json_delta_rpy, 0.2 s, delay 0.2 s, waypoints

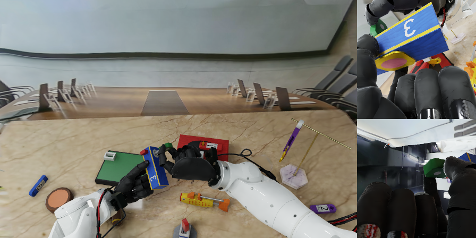R 464 46 255, 63 75 -20, 38 -53 -76, 22, tips 10 -128 188, 11 -162 187, -3 -130 114, 11 -124 105, 25 -126 96. L 442 85 212, 36 -63 69, 39 -57 -72, 37, tips -21 131 204, -18 171 191, -25 138 99, -4 131 97, 12 130 94. Camera 33 23 810, 70 -2 -71, -5 -100 -2

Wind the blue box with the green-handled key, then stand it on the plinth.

{"right": {"position": {"x": 1.0, "y": 3.2, "z": -1.7}, "rotation": {"roll": 0.4, "pitch": -0.1, "yaw": -0.1}, "grip": 0.00, "thumb": {"thumb_x": -0.1, "thumb_y": 0.0, "thumb_z": 0.1}, "index": {"index_x": 0.0, "index_y": -0.1, "index_z": 0.1}}, "left": {"position": {"x": 0.5, "y": 0.6, "z": -0.3}, "rotation": {"roll": 0.0, "pitch": 0.4, "yaw": -0.4}, "grip": 0.00, "thumb": {"thumb_x": -0.7, "thumb_y": 0.0, "thumb_z": 0.1}, "index": {"index_x": -0.1, "index_y": 0.2, "index_z": 0.1}}}
